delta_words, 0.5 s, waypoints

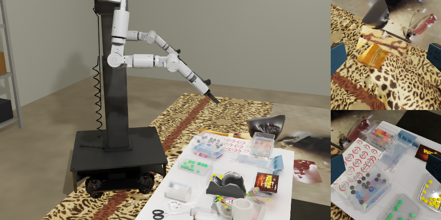R 255 602 1823, 70 70 13, 18 0 -98, 94. L 134 594 2630, 73 68 10, 16 -3 -99, 94. Base. Camera 968, 0 34 94, 100 0 0

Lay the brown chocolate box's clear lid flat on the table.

R down 119 L down 119 B500500500
